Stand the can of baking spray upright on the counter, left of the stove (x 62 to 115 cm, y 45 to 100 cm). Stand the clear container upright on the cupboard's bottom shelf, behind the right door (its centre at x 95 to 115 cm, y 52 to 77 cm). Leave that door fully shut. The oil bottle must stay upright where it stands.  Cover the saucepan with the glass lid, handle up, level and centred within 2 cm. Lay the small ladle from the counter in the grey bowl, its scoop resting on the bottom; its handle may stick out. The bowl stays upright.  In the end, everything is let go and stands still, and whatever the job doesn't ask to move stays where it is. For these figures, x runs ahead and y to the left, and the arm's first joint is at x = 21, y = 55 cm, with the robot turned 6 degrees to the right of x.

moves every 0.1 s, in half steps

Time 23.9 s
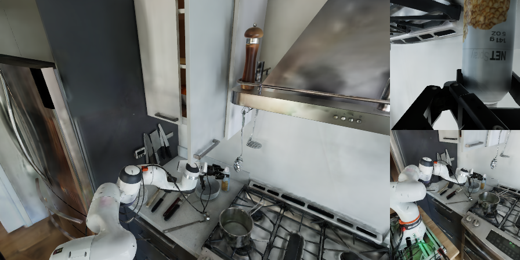C526 R554712511595528511488501599057e417661423

R502532502e514502499
R502532502
R500500500500500500490
hold
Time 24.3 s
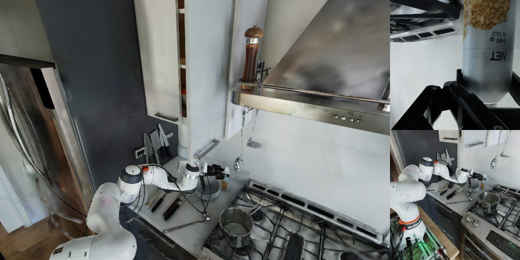C526 R555712511596526511488501599057e417661423

hold
hold
R500500500500500500519
R500500500500500500519
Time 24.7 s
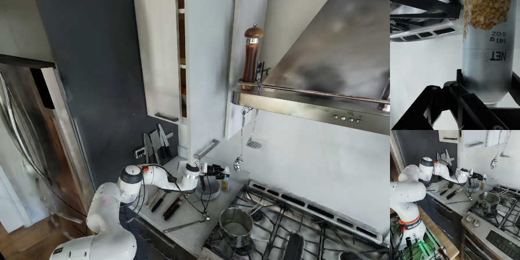C526 R555712511596526511488501599060e417660423

R500500500500500500519
R500502500500500500513
R500504498
R500506498
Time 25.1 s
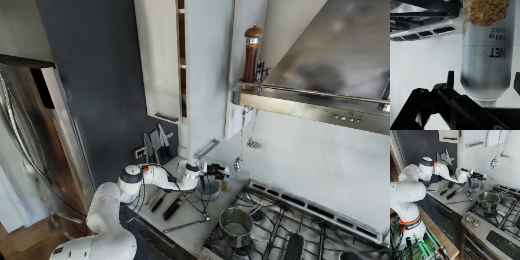C526 R555711511596526511488501599076e417660423

R500506498
R500506498
R500506498
R500504498
hold
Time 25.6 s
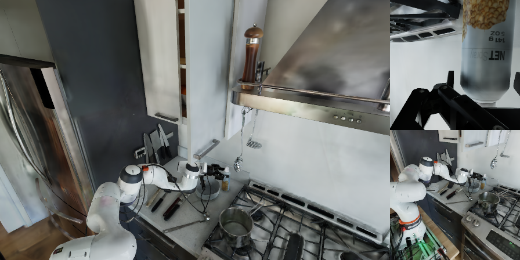C526 R554712511596526511488501599076e416660423

hold
R476496496
R449490492
R421486488
R403478483500500502500
R394468478
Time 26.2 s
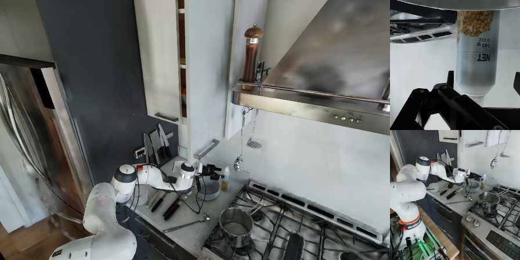C526 R547713511596526512487501599076e411659423

R422468476
R425470467498498506500
R427474463497494510500
R417476460497490512500
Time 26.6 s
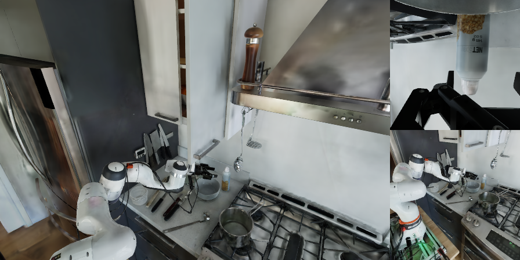C526 R533710509595528513486501599076e398654421

R432480469497490512500
R425482465495490514500
R419484464493486517500
R409486462493484521500
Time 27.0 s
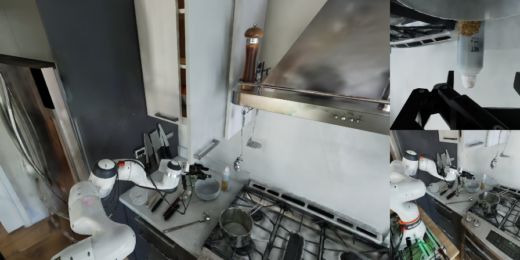C526 R522708506593533517482501598076e389647417

R427488467493486519500
R423488465493486519500
R417488464493486521500
R407490463492484523500
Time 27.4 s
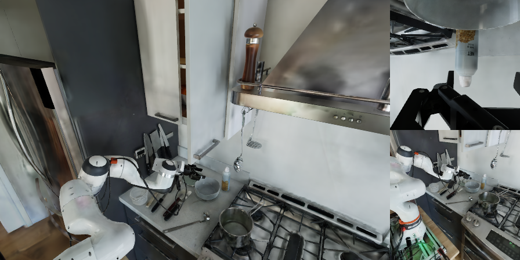C526 R511707503589540521477502597076e383638413

R425490467493486519500
R421490466493484519500
R417490464493482521500
R409488460491482521500
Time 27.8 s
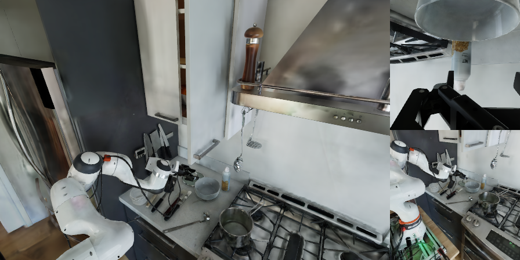C526 R500707500584547525471502596076e378629407

R429488467493484517500
R423488465493484517500
R419490466493482519500
R411490462493478519500
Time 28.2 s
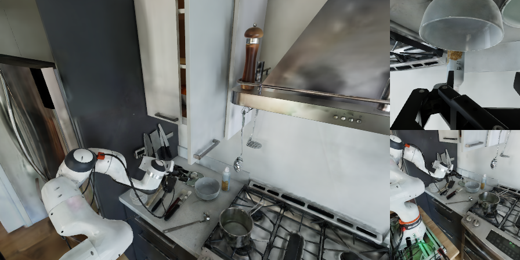C526 R488707497579554528465502594076e375620401

R429490467493482517500
R427492465493482517500
R421494466493480517500
R411494464491476517500
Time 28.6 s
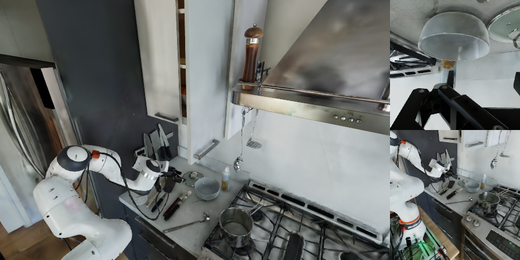C526 R479707494574559532459503591076e374613395

R429494467493480515500
R425496465493478515500
R421498466493476515500
R413500464493474517500
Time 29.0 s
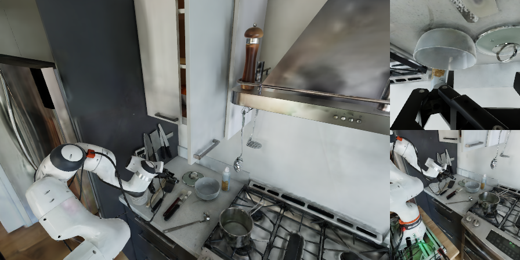C526 R466707490567565537450503586076e374606387

R432500469493480513500
R430502469493478513500
R423502467493474513500
R413504466491470515500
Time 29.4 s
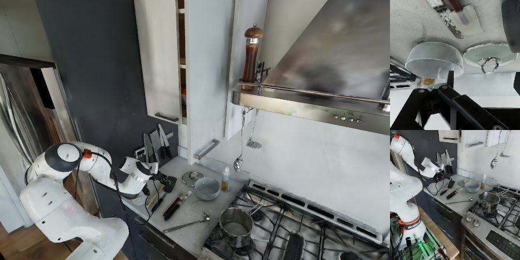C526 R454708487559570540441503581076e374601381

R434502469493476513500
R430504469493476513500e515464457
R426506469493472513500e517466457
R413510468493468513500
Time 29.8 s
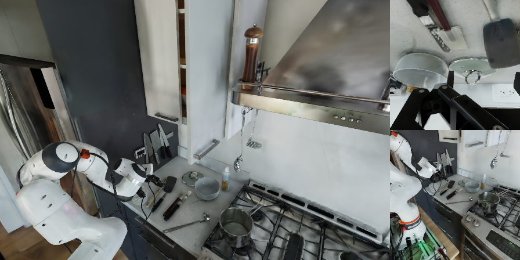C526 R443710484551574544432504573076e376596375

R434506473495476510500
R434506471495476510500
R430506471495474510500
R422506470493472513500
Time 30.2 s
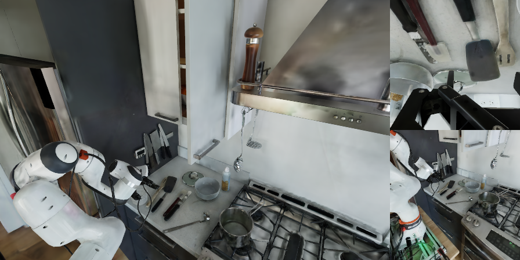C526 R432712481543578546424503565076e377593371

R436504473495476510500
R444504476495476510500
R452502477497478508500
R457502481497480508500
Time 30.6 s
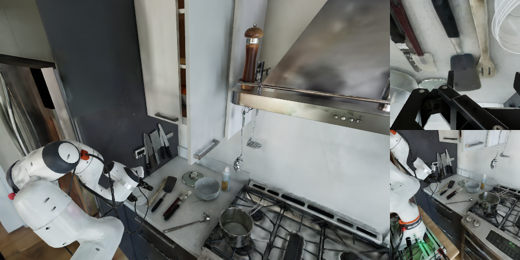C526 R423714478535581547418502557076e380590368

R463502483496482506500
R467500484498484506500
R475498486498486504500
R479498487500488504500
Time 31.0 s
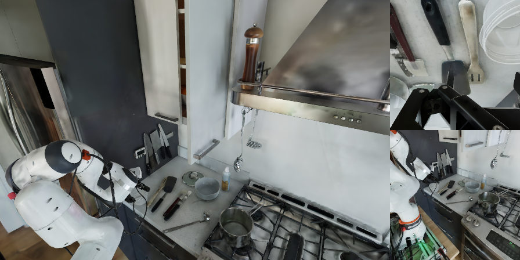C526 R418715476531582548415502552076e382588367

R481498489500488504500
R481498489500490504500
R483498489500490504500
R487496491500490504500
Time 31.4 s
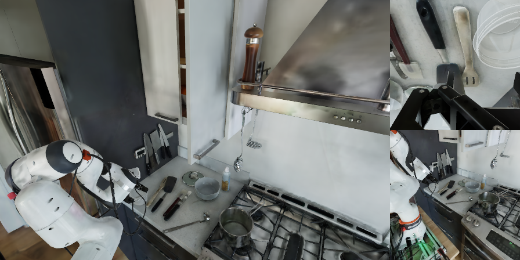C526 R415715475529583548413501550076e383588366

R493496492500492502500
R498494494500494502500
R500494496
R502494496
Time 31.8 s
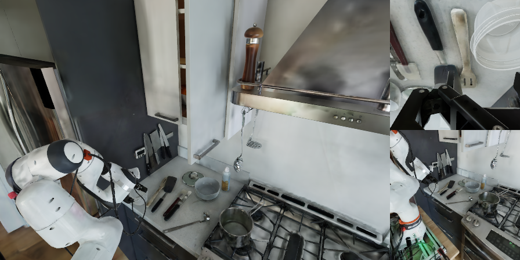C526 R414715475528583548413501549076e384587366

R504496496
R502496496
R500498496
hold
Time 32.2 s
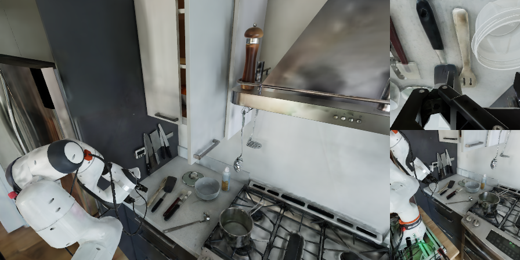C526 R414715475527583548412501548076e385587365

hold
hold
hold
hold
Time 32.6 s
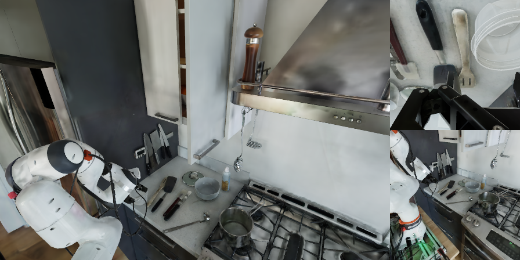C526 R414715474526583549412500547076e384587365

R504510506508502495462
R507520510514504493462
R515542515523508486465
R522560521531512480475
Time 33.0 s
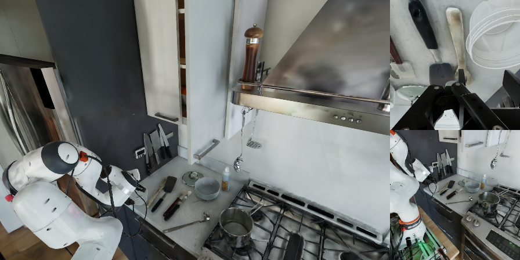C526 R413716475525580554412496547048e378591366

R525560518525512478485
R531564518518510477495
R531560518513508483500
R528556520511506489500
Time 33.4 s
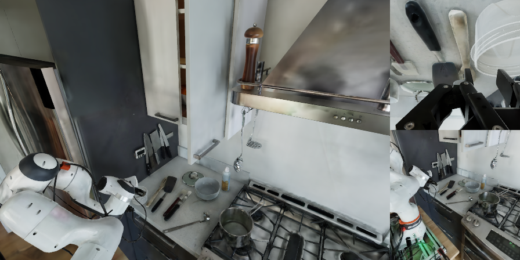C526 R414722476532574559413499549038e360606368

R522544521508506493500
R516540523506506496500
R510538521504506498500
R506538522
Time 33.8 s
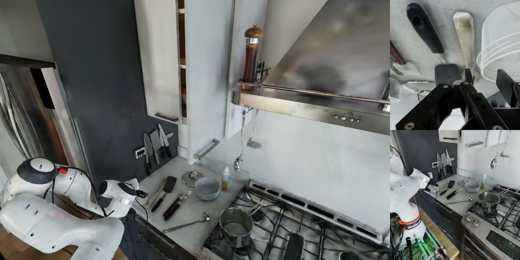C526 R416726477535572560413501549038e355614371

R505538520
R507540518
R507540518
R507536516
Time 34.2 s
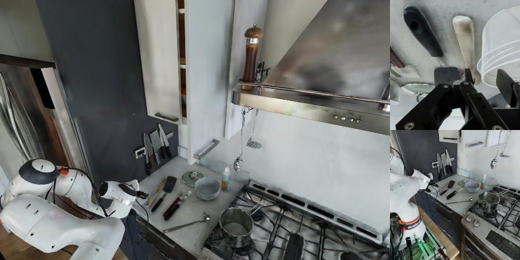C526 R417729478535571561413501549038e354617373

R505530514
R505524514e497522520
R503522512e497518518
R503522512
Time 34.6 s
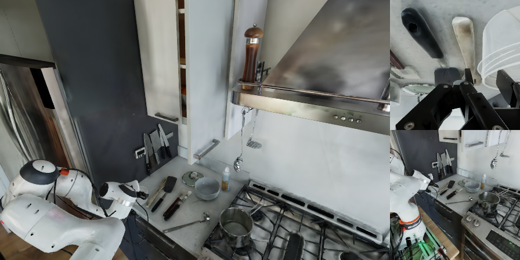C526 R417730478536571561414500550038e353618374

R503522510
R505518510
R505510508
R502504506
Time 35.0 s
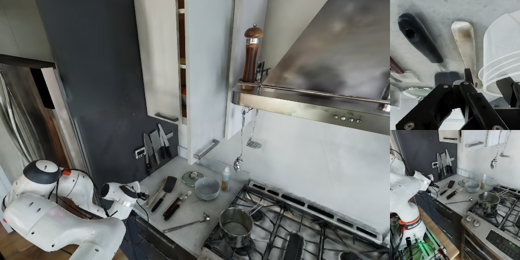C526 R417732479536571560414500551038e353620375

hold
hold
hold
hold
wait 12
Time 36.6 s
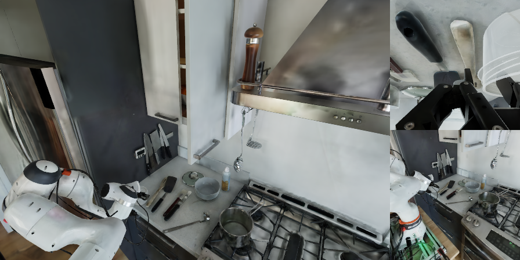C526 R417732480536571561414500551038e353620376

R498498498500500500462
R498498498500500500462
R500498498500500500464
R500500498500500500475
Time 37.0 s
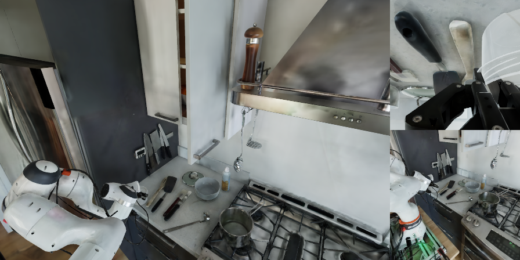C526 R417732480536571561414500551011e353620376

R502500498500500500485
R502500498500500500493
R502500498500500500493
R502500498500500500493
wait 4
R502476504
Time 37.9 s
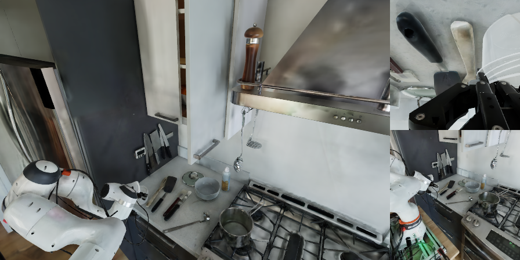C526 R417732479536571561414500551007e353620375

R505452508
R509414513
R513390513
R526376504494504502493
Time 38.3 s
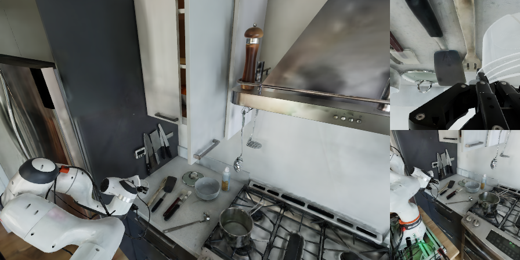C526 R420719483537568563414500550007e356613371

R540372495492506505493
R557374486490508507493
R569378479490508507493
R575384477491508509493
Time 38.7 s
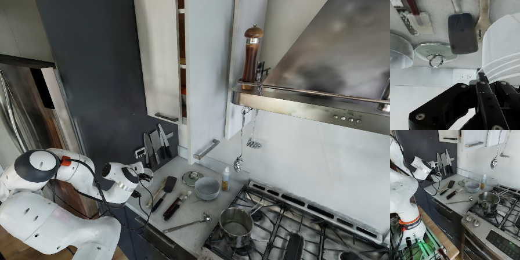C526 R429696483540567562416500554007e369596361

R577388476490508507493
R575390479490508507493
R575388483490508507493
R575384489490508505493
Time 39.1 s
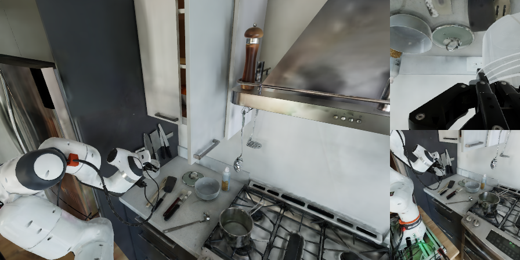C526 R440679480541569560418499558007e383584350

R578378494492508503493
R578368500494510500493e558480438
R578360502496510500493
R578352502498512500493
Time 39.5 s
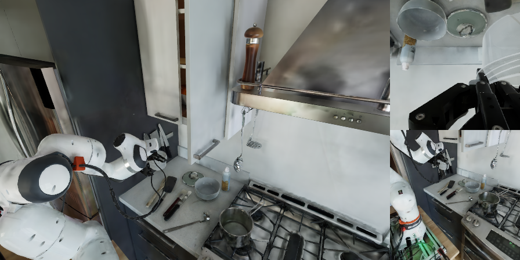C526 R454660478543571556421499561007e395579339

R578344498498512498493
R578338496498514498493
R578334494498516498493
R576332495498516498493
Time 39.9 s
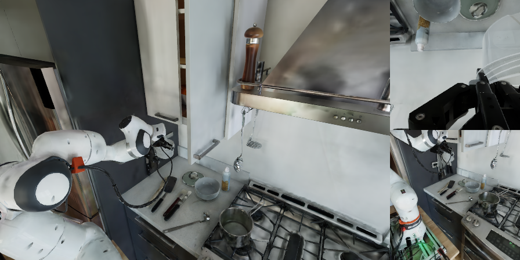C526 R464642478546571553424499566007e398579335

R574332495500516498493
R574332495500516498493
R574334495498518500493
R578334496498518500493
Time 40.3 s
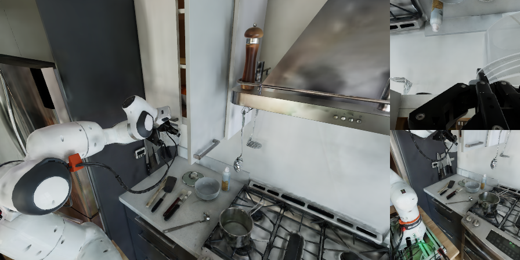C526 R476617476551570550430500572007e399579334

R582336502498518500493
R596344521498518500493
R605352537498516502493
R583394536498512502493
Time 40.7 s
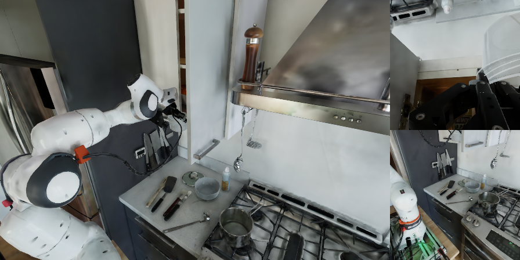C526 R485599477554570547435500576007e403578339

R580420546498510500493
R576436555498508500493
R580436558498510498493
R570442549498510496493
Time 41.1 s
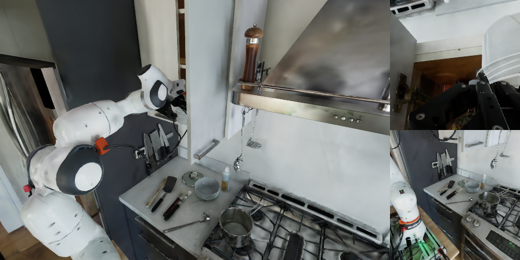C526 R495591485553572545436499577007e413577349

R572450555498508496493
R575456561498508496493
R579458569500510498493
R570462557502510498493
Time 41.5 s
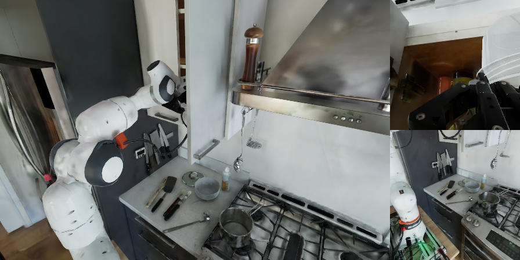C526 R502589494553572544436500577007e423579359

R573464561502510498493
R573466561502510498493
R571464561502512500493
R566466557504512500493
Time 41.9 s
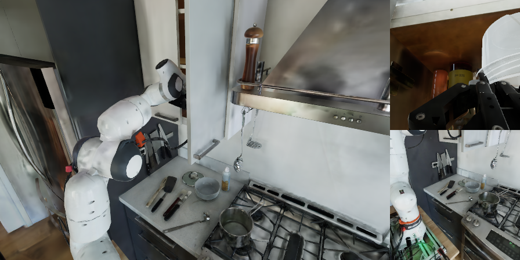C526 R510589504554572544436502576007e432583369

R553466540504512500493
R546476529506510500493
R539482519506510500493
R537486511504512500493
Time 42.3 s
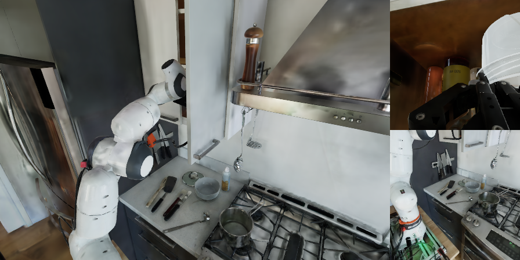C526 R513590510553572544435501576007e437587376

R535486508504512498493
R530486504504512498493
R530484502504512498493
R530482500504512498493
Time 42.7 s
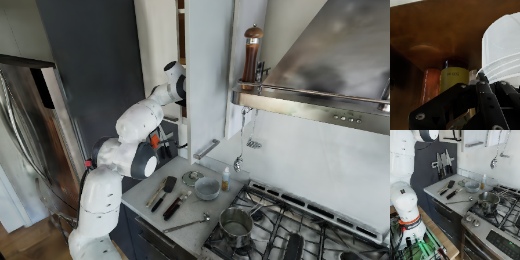C526 R515593512553572544435501576007e439589379

R530482500504512498493
R530482498504512498493
R528478494504512498493
R524474492504512496493
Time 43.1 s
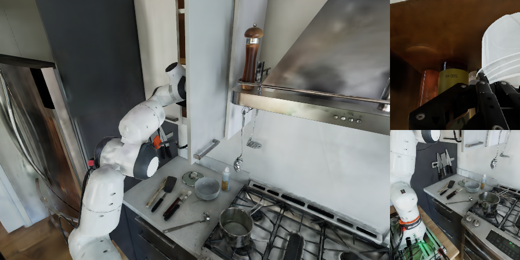C526 R517594514553573544435500576007e440591380

R523472488504512496493
R521472486504512496493
R521472486504512498493
R521472486504512498493
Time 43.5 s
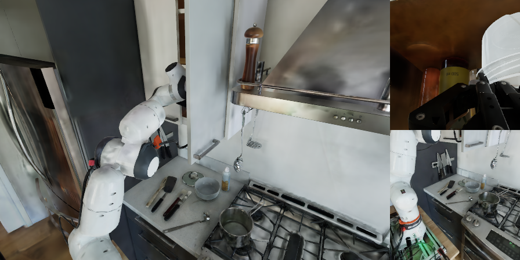C526 R517593514554572544437500577007e441591381

R517476487502510498493
R511484491
R504494498
hold
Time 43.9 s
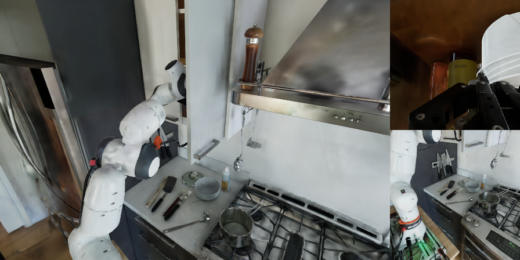C526 R519591512556571542440500580007e441591382

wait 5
R500504498
R500508498
R500514498
R500520498
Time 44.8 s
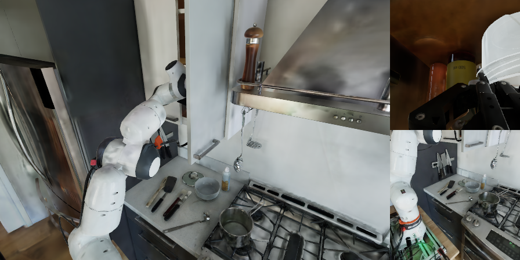C526 R519591513556571542440500580007e441592382

R500522498
R500522496
R500520496
R502518496
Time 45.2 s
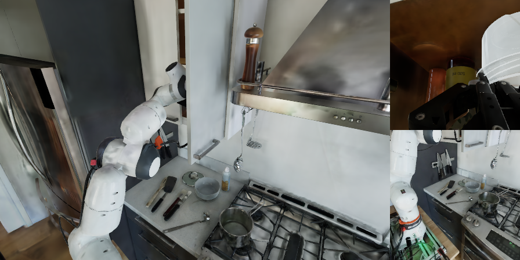C526 R519594513555572541440501580007e441592382

R502518496
R504518494
R503520492
R503524488
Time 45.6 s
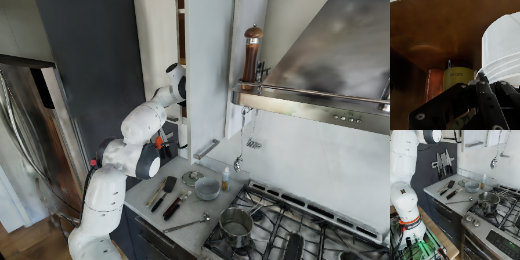C526 R519595514556572542440500580007e441592382

R503528486
R503528486
R503528486
R503528486
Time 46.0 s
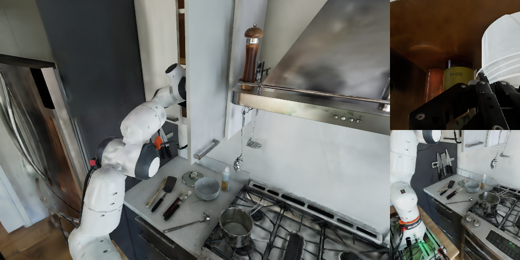C526 R519595514556571543439499580007e441591381

R503528486
R503528486
R501528486
R499530488
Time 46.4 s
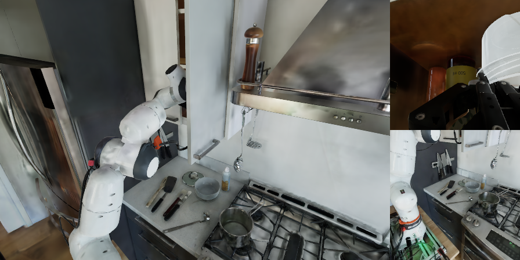C526 R520594513557570544440499580007e441590380

R495530492
R494530496
R496530498494498504493
R496530500494498504493
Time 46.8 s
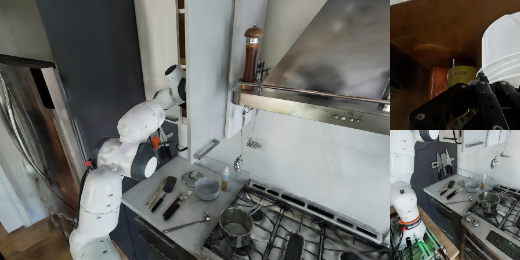C526 R520594512557569544440499580007e440589378

R496530502494498504493
R496530502494498504493
R496530502494498504493
R498516500494498504527
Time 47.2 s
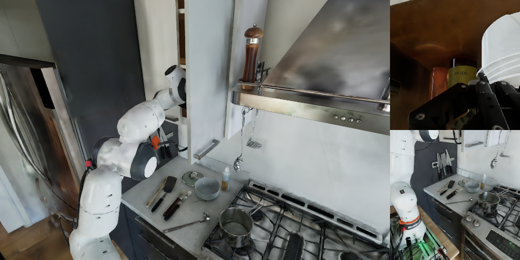C526 R520594512558569544440499580007e440589378

R498502500494498504527
R487484491494498504527
R477464486496498504517
R455440465496496504508
